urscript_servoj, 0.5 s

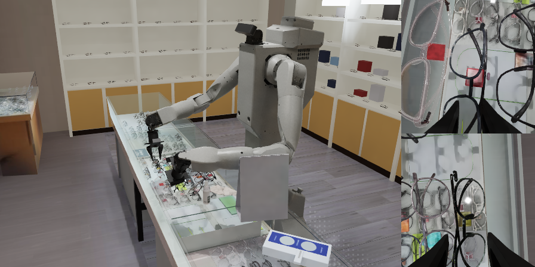R joints -36 -32 46 80 14 -30 74, 616 -99 63, -1 42 -91, 100 -4 -2, 40. L joints 22 32 -31 -82 -15 22 72, 588 159 28, 6 -55 -83, -99 -12 1, 22. Camera 990 1709 877, -31 -89 -34, -94 33 0
servoj([-0.6270, -0.5610, 0.8103, 1.3963, 0.2423, -0.5178, 1.2902]) # right
rq_move(141) # right
servoj([0.3842, 0.5647, -0.5404, -1.4347, -0.2608, 0.3764, 1.2651]) # left
rq_move(193) # left

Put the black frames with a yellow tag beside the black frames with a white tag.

servoj([-0.6214, -0.5272, 0.8151, 1.3099, 0.2490, -0.4669, 1.2551]) # right
rq_move(139) # right
servoj([0.3771, 0.6141, -0.5206, -1.4389, -0.2444, 0.3651, 1.3025]) # left
rq_move(194) # left
